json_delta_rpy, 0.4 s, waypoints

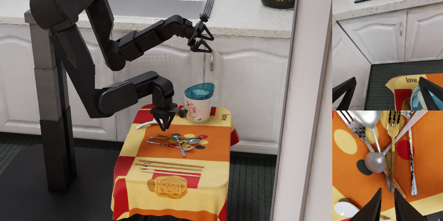R 463 -25 55, 5 0 -100, -45 -90 -2, 19. L 608 277 305, 86 10 -51, 2 -98 -18, 99. Base. Camera 756 -1801 1052, -14 88 -46, 99 16 0

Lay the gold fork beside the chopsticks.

{"right": {"position": {"x": -4.1, "y": -12.5, "z": -21.1}, "rotation": {"roll": -1.2, "pitch": 1.2, "yaw": -0.1}, "grip": 0.20}, "left": {"position": {"x": 0.0, "y": 0.3, "z": 0.1}, "rotation": {"roll": 0.1, "pitch": -0.1, "yaw": 0.0}}}
